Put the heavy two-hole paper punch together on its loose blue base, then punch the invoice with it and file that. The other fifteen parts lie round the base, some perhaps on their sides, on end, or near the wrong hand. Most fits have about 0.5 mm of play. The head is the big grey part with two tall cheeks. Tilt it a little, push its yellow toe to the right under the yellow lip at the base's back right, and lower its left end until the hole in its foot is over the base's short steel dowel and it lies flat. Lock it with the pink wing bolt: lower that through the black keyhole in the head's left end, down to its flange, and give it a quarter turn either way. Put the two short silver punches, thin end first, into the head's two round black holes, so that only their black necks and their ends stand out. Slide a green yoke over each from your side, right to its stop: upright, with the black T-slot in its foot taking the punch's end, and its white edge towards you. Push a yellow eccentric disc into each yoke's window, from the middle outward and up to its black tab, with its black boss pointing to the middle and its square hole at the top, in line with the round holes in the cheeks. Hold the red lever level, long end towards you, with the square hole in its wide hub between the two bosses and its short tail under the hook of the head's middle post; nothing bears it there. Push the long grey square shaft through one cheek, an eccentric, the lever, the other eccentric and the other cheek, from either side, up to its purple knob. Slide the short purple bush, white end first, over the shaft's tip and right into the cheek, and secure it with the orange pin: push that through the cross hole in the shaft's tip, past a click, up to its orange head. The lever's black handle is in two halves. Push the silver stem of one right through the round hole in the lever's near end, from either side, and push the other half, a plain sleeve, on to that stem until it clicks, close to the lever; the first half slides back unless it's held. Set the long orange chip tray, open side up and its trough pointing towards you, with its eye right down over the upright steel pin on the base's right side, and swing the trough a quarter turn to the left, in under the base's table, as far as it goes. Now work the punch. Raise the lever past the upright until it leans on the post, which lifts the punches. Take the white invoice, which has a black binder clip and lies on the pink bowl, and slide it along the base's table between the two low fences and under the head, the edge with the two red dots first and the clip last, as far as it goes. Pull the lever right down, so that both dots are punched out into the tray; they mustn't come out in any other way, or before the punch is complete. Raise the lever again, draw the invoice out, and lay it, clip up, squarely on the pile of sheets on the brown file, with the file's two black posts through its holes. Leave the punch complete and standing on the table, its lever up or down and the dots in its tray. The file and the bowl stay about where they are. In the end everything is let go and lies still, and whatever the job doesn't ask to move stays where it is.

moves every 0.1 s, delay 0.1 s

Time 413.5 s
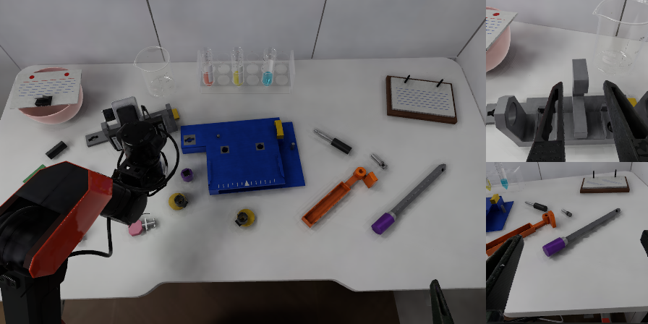C563 R587639268500505600600504500094 L442650357467517593594500533031

L495507511
L494511511
L493511510
L494510508
L495508507
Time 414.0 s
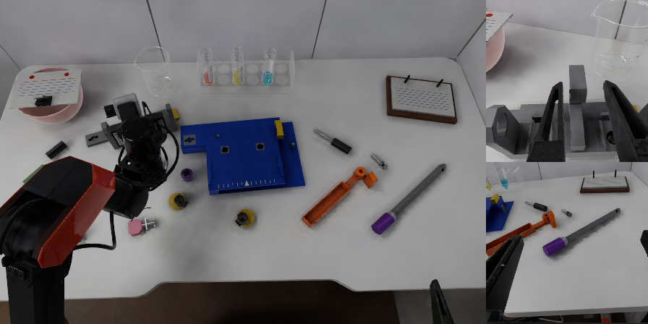C563 R587639268500505600600504500094 L441652361468517593594499533031

L495508506
L495508507
L495507505
L495506504
L495505504
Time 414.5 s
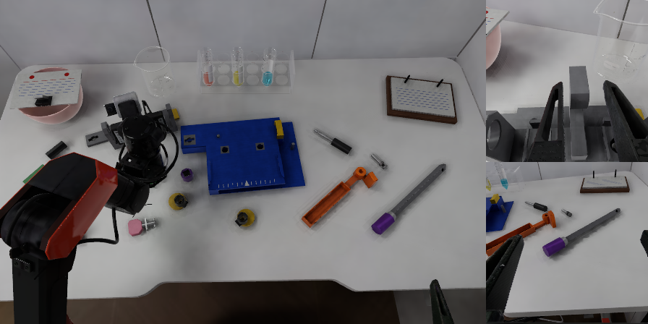C563 R587639268500505600600504500094 L440654363467517593594499533031

L496504503499499501476
L496503502499499501476
L498502501499500501488
L498502501499500501493
L498502501499500501493
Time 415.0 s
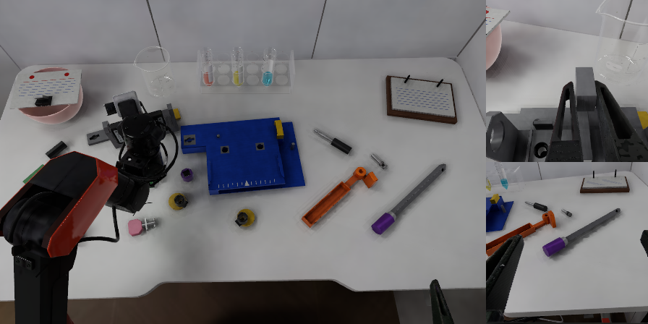C563 R587639268500505600600504500094 L440655363467517593594500534014

L498502501499500501493
L498502500
L498502500
L498502500
L498501500
L499501500
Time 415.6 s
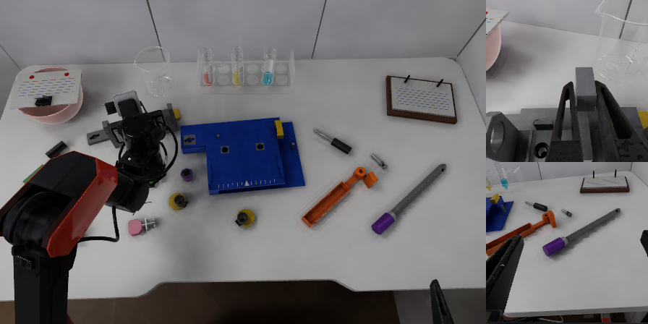C563 R587639268500505600600504500094 L440655364467517593594500533014

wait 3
L500493499
L501485499
L512471497501501500490
L522460495502503499490
L534457493504505498490
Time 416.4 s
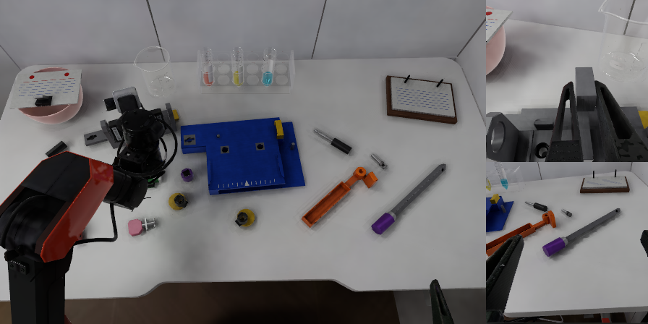C563 R587639268500505600600504500094 L441653363466523591594506534014

L541455491507506497490
L544459491507507496490
L554463491507510495490
L560467490507511495490
L559473488506511496490
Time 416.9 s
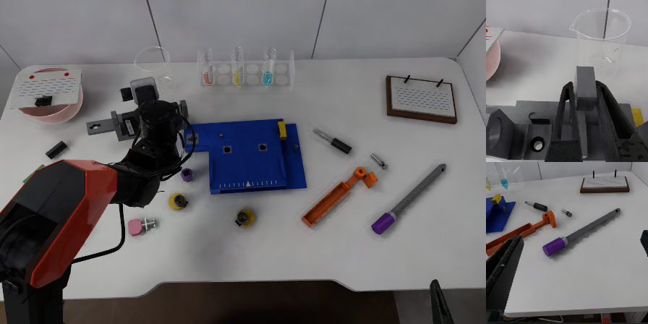C563 R587639268500505600600504500094 L456643360472521594596506528015

L548477488504507497490
L546478489504506497490
L545479489504506497490
L546483488504507497490
L546486488503506497490
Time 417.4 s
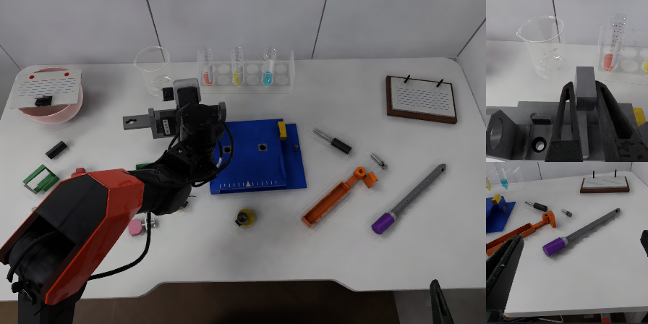C563 R587639268500505600600504500094 L474639356479520596598507520014

L546487488503506497490
L544493489503506497490
L539497489503506497490
L533501490502505497490
L526499492502503497490
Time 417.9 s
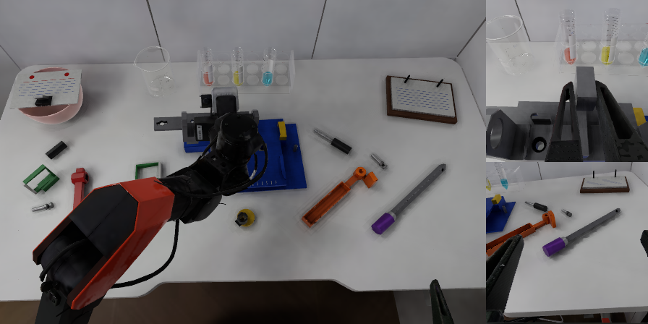C563 R587639268500505600600504500094 L490641353486520597599508513014

L519499495503502497490
L514499496503502497490
L510500497503502497490
L509499497503501497490
L508497497503501496490
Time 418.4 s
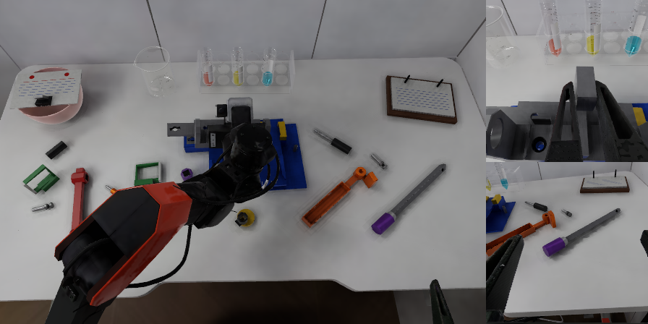C563 R587639268500505600600504500094 L494645352487519597599508512014

L508495497502501497490
L507496497502502497490
L507498497502502498490
L506500497
L506499497
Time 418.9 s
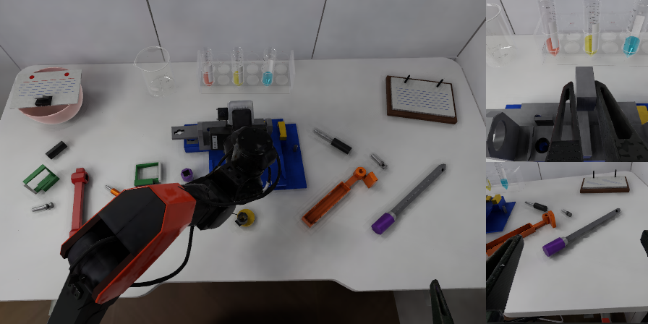C563 R587639268500505600600504500094 L495646352487518598599506512014

L505497497
L505496497
L505496497
L505496497
L505496497
L505496497
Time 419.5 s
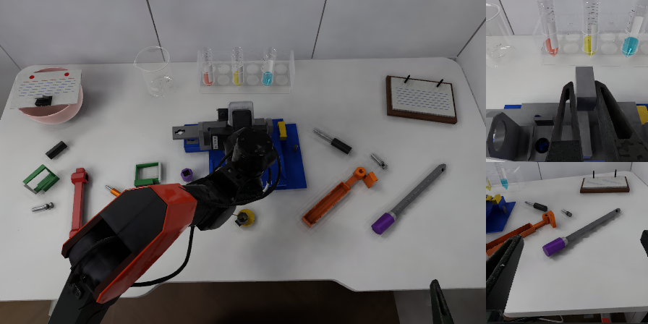C563 R587639268500505600600504500094 L496646352488518598599506511014

L504497498
L502498499
hold
hold
L500498500
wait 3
L499500500498501499490
L498502500495502499490
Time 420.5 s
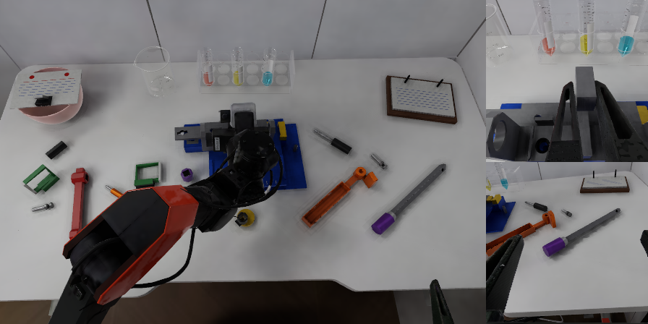C563 R587639268500505600600504500094 L497646352490518598599505510014

L497502499494502499490
L496501500494501500490
L496501501496500500490
L496501502
L496501502
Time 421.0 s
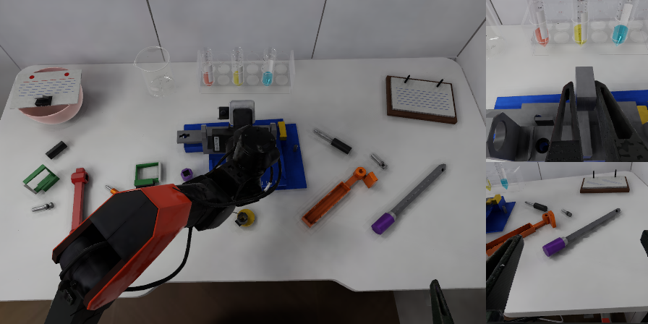C563 R587639268500505600600504500094 L497646350493525596600504506014

L496501502
L496501503
L497501503
L497501502
L498501501
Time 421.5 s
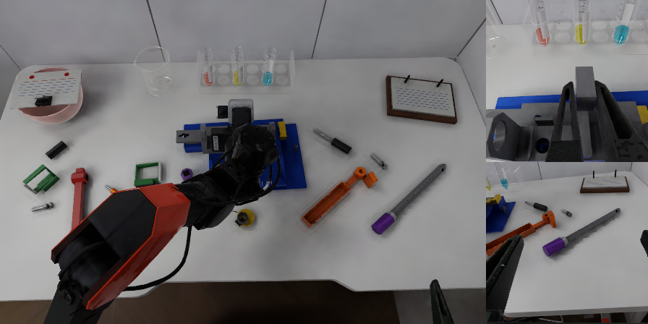C563 R587639268500505600600504500094 L497646351493526596600504506014

L499502500
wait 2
L501500500
L503500500
L505500500500499501490
L507500500
L510500499
L511501499
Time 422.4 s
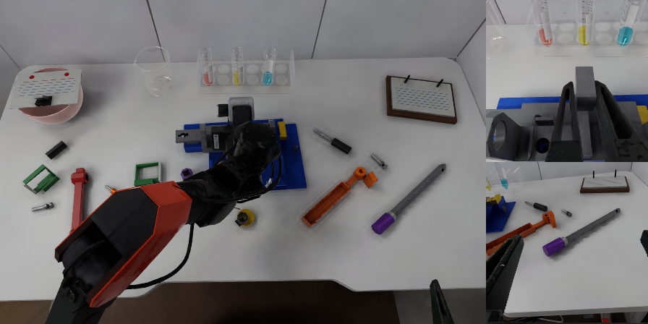C563 R587639268500505600600504500094 L497646352490526596599504509014

L512500498
L513500497
L512501497
L511501497
L508500497
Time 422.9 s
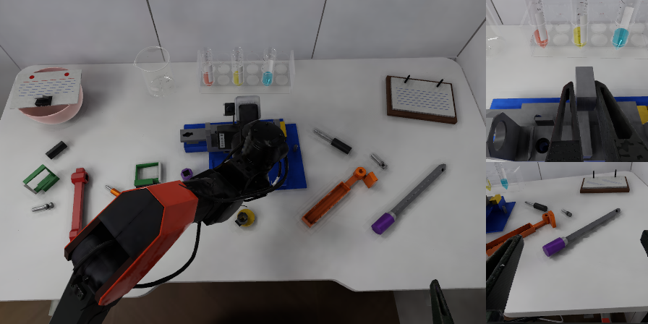C563 R587639268500505600600504500094 L499646352489526596599505510014

L508500497
L507500497
L507500496
L507500496
L507500496
L507500497
L507500497
L506500497
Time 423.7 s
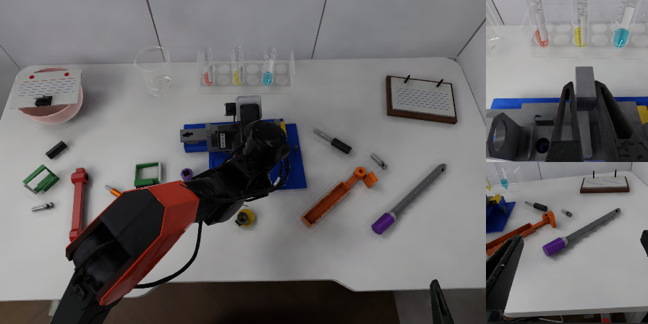C563 R587639268500505600600504500094 L499646352489525596599505510014

L506500497
L506500498
L500500500500500500490
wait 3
L499500499
L498501499500501500490
L498501498500503499490
L498502498499503499490
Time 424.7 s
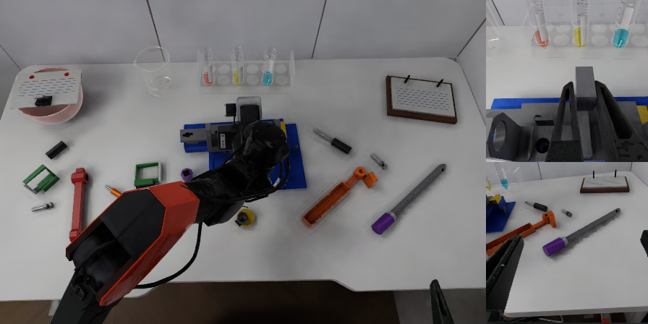C563 R587639268500505600600504500094 L499646352490525596599505509014

L498501499
hold
L495500501
L495501501
L495501501
L496501501
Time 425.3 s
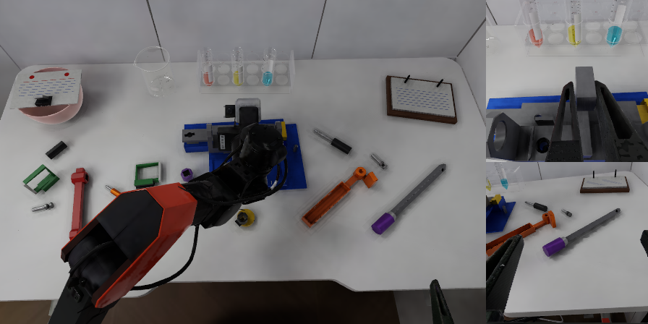C563 R587639268500505600600504500094 L500646351493525596600504506014

L496501501
L496500501
L497501501
L497501501
L498501501
L498501501
L501501500
L503500499
L505500500
L506499501500500500490
L507500500
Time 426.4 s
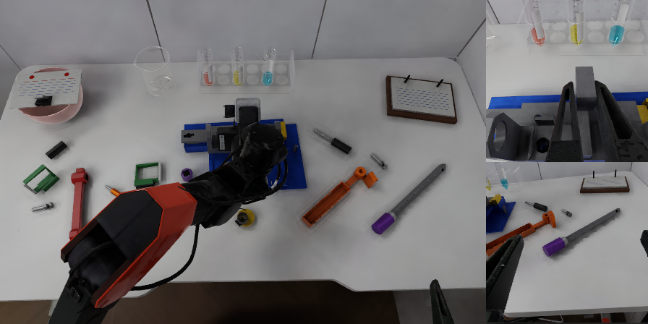C563 R587639268500505600600504500094 L500646351492526596600504508014

L508500500
L506500500
L505500500
L504500500
L504500500
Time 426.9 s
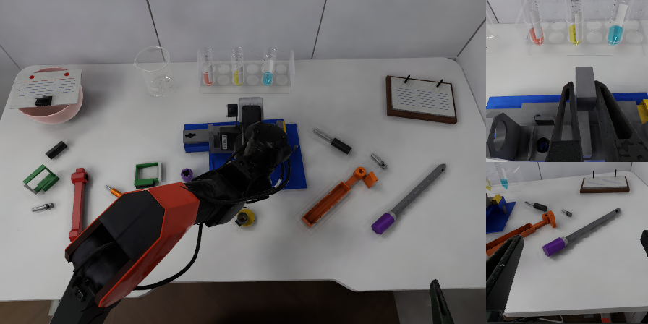C563 R587639268500505600600504500094 L501646351491526596600504508014

L504500500
L503500500
hold
hold
hold
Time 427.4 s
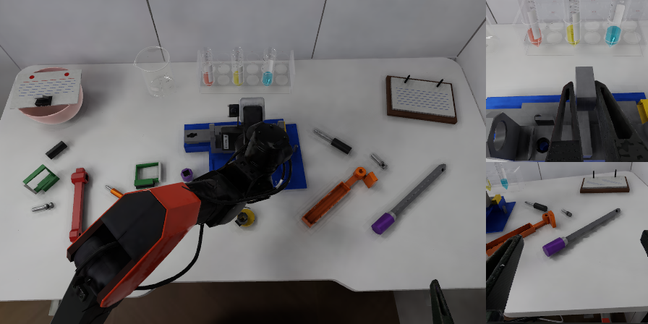C563 R587639268500505600600504500094 L501646351492526596600504507014

hold
L499501500
L498501500500500498490
L498502500500500497490
L497503501500501496490
L497503501500501497490
L497502501499500497490
L498502501
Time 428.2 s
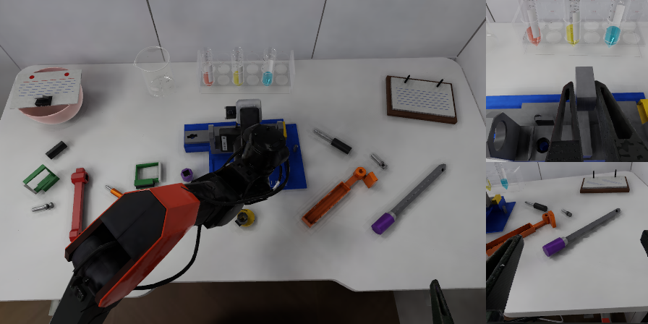C563 R587639268500505600600504500094 L501647351493526596600500507014

hold
hold
hold
L500500500500500499514
L501500500500500500510
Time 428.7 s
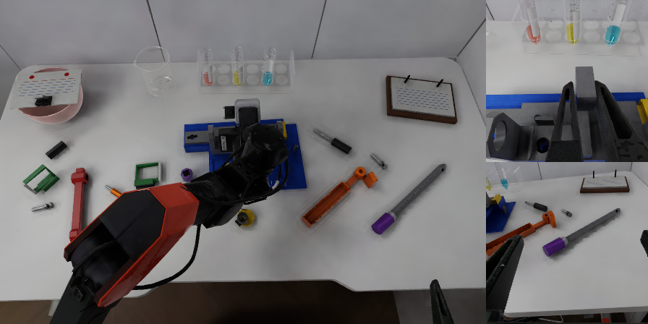C563 R587639268500505600600504500094 L501647351494526596600499507016

L500499500500500501507
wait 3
L499498500
hold
hold
L500498495
L501498490
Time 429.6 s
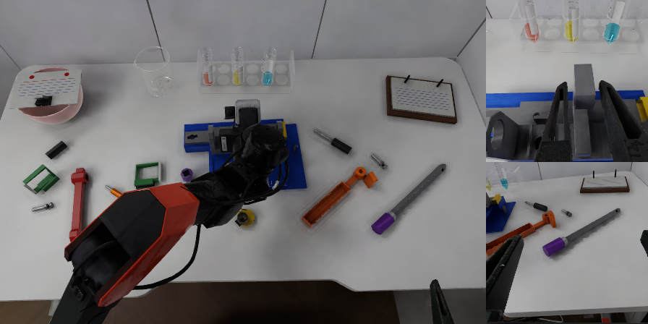C563 R587639268500505600600504500094 L501648351493527596600500507024

L502497482
L502493477
L501491477498498496525
L500491479496495493525
L498492483494493490514
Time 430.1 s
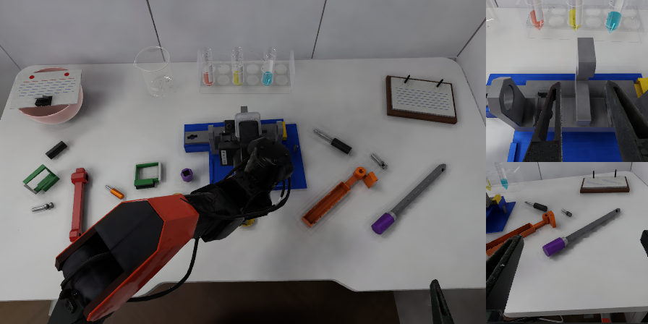C563 R587639268500505600600504500094 L500648342490531595599498511047

L497494485493491488500
L495495486492490488500
L495497487491491488500
L494499487491491489500
L494500488491490489500
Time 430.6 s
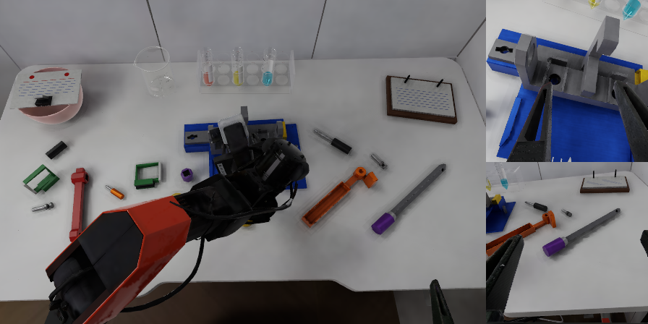C563 R587639268500505600600504500094 L497648335482547587593479531048

L493501488491490489500
L492502488491490489500
L490503488491490489500
L489502489491490488500
L488501489491490488500
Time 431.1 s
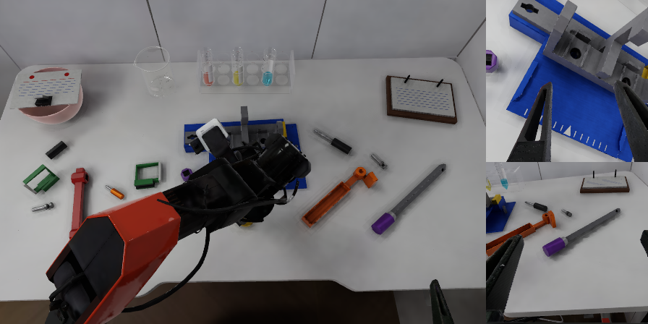C563 R587639268500505600600504500094 L494649328479563575580467551048

L486501490491489488500
L484501490491489488500
L482502490491489489500
L480502490491488489500
L479502489491488488500
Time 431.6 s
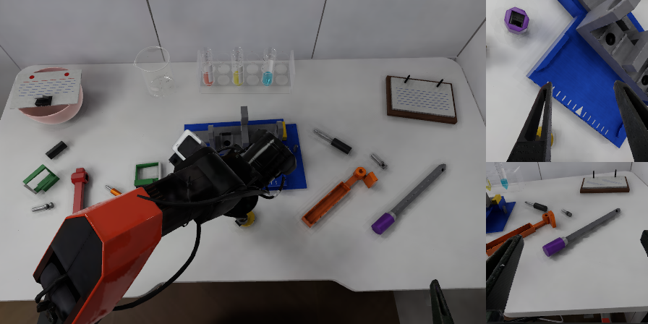C563 R587639268500505600600504500094 L488652322482578559561461570048

L478502489492488488500
L476501490492488488500
L475501490492488487500
L474501491492488487500
L473501490492488488500
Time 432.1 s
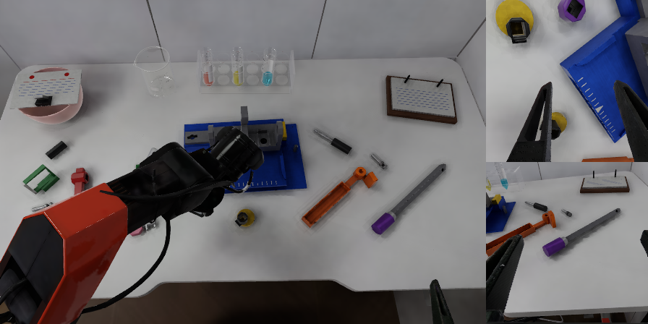C563 R587639268500505600600504500094 L479655315490590543538464585048

L472501490492488488500
L471502490492487487500
L469503491492487487500
L468503491493487488500
L467504491493486488500
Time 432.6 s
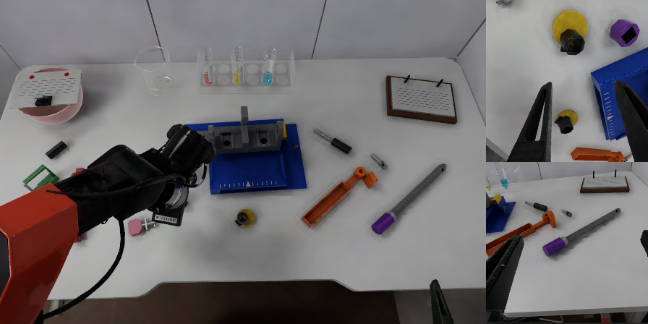C563 R587639268500505600600504500094 L468659308503596528514472595048

L467504490492487488500
L466505490492487488500
L466506491492486488500
L467505492492487489500
L475503496495490493500
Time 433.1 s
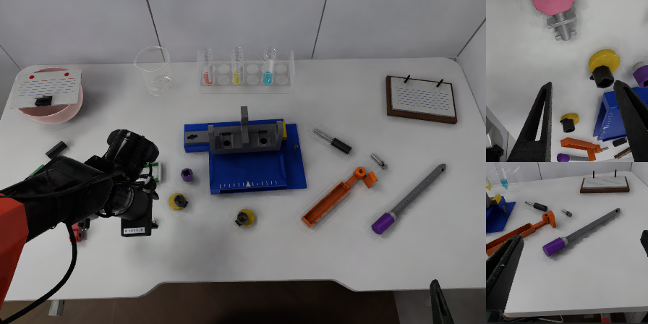C563 R587639268500505600600504500095 L455662302520597515491487599048

L479503497497492495500
L482503496497493494500
L482504495496493494500
L485503497497494495500
L488502498498495497500
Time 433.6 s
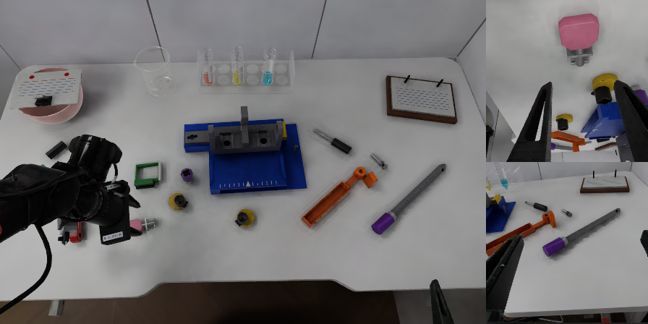C563 R587639268500505600600504500095 L448664299528595511481494598048

L490502498498496497500
L491502498498497497500
L490502498498497498500
L491502497497496498500
L493502498498497498500
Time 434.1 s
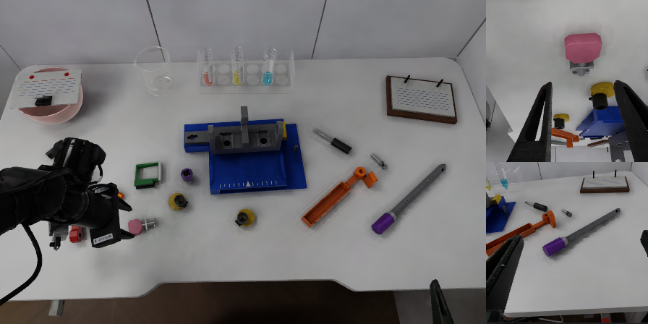C563 R587639268500505600600504500095 L445665298531594510476498597048

L495502499
L497501499
L498501499
hold
hold
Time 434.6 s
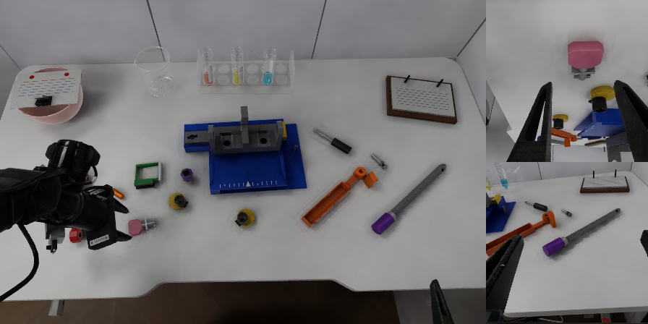C563 R587639268500505600600504500095 L444665298532594509475499597048

hold
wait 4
L502503501
L503507501
L504512501
L504514501
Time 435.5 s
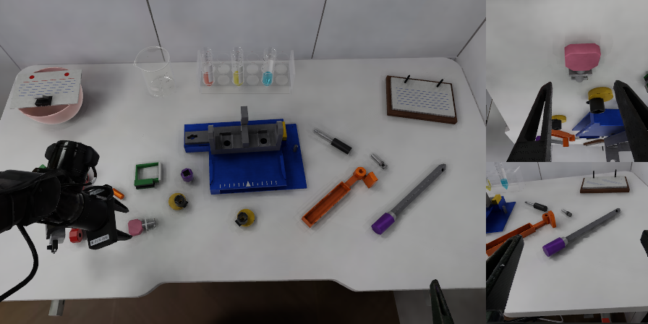C563 R587639268500505600600504500095 L444667299532594511474498597048

L504514501
L503510500
L503509499
L503509500
L503510500
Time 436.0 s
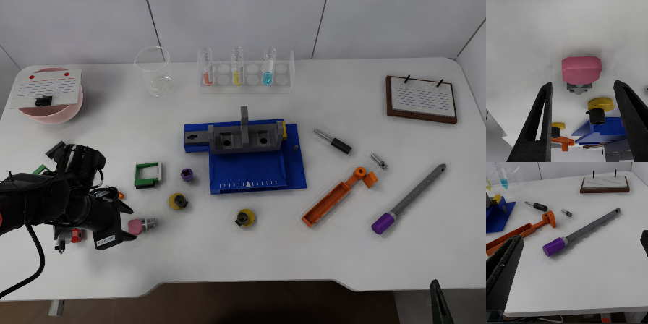C563 R587639268500505600600504500095 L445671299532594511474498597048

L502509500
L502508499
L502507499
L502505498499500500473
L502503499499500500473
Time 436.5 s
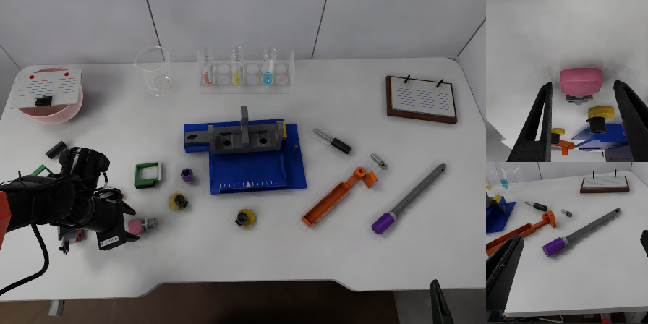C563 R587639268500505600600504500095 L445674300532594510474498597037

L502502499499500500485
L502502499499500501491
L501502499499500501490
L502501499499500500490
L501501500
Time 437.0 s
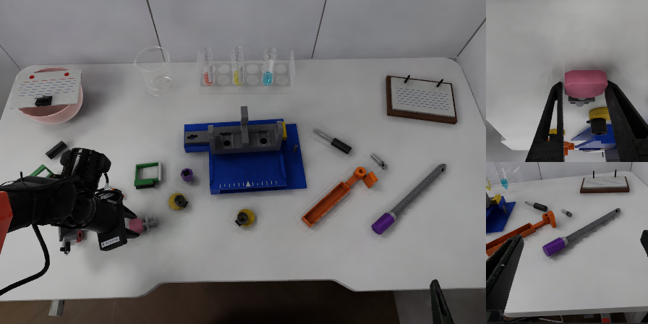C563 R587639268500505600600504500095 L445674299532594510474499597032

hold
hold
hold
hold
L500494500
L501486500501500500490
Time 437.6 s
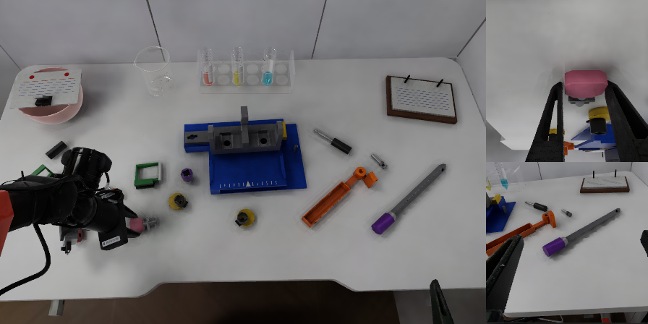C563 R587639268500505600600504500095 L446674299532594509474500597032

L503480504504503503490
L505477510507506506490
L509479514509509509490
L511484515510511511490
L512487515510513511490
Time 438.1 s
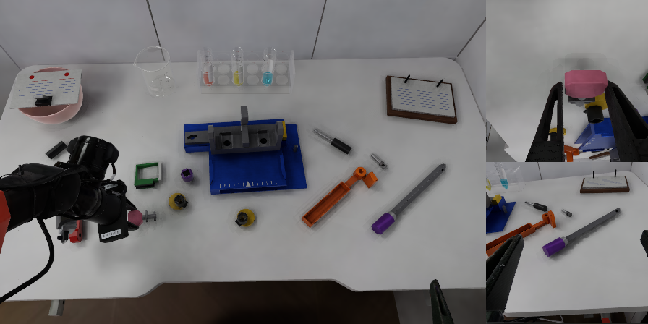C563 R587639268500505600600504500095 L447667304520597514484489598032

L513488515510513511490
L513488515509512511490
L513489514509512511490
L513489514509512512490
L513490514509512512490
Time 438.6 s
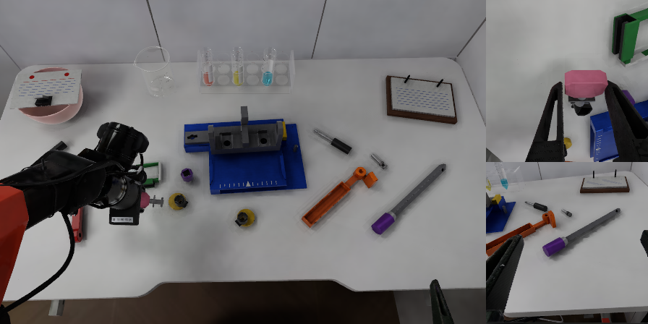C563 R587639268500505600600504500095 L450663311502597526507474596032

L513490515509512511490
L513491515509512511490
L512491515509512512490
L513491514509512512490
L513491515509511511490
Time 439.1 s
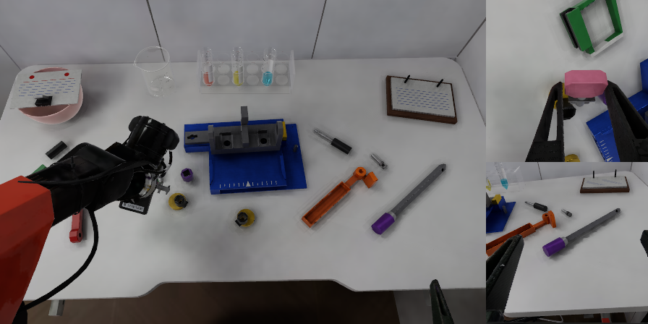C563 R587639268500505600600504500095 L454659319487591540533466588032

L513492515509511511490
L512492515509511511490
L512492515508512512490
L512493515508511512490
L512494515509511511490
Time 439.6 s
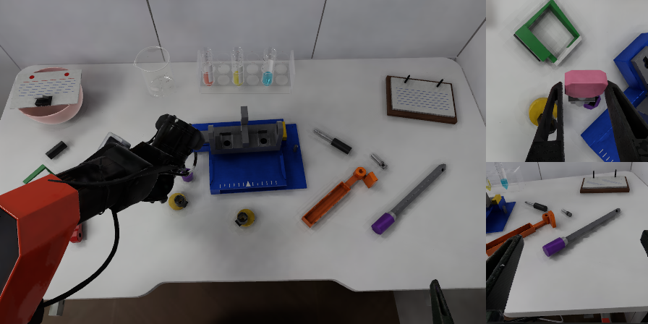C563 R587639268500505600600504500095 L458656326477580555556465575032

L511495514509511511490
L510495514509511511490
L510495513508511512490
L510495514508511512490
L510495514508510512490
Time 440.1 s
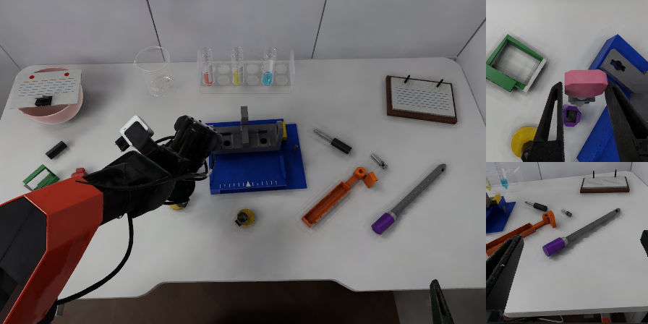C563 R587639268500505600600504500095 L463654334473566570577471557032

L510496514509510511490
L510496514509511511490
L509497514508510511490
L508496514509510511490
L509496514509510512490
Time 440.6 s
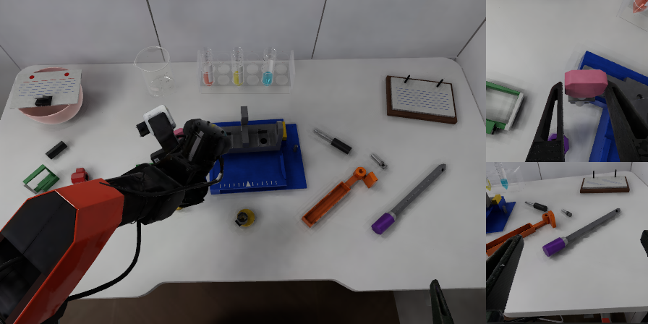C563 R587639268500505600600504500095 L468652342475549584591482537032

L508498513508509511490
L507498512507508509490
L504500510505506507490
L502502507504504505490
L501504506503503503490
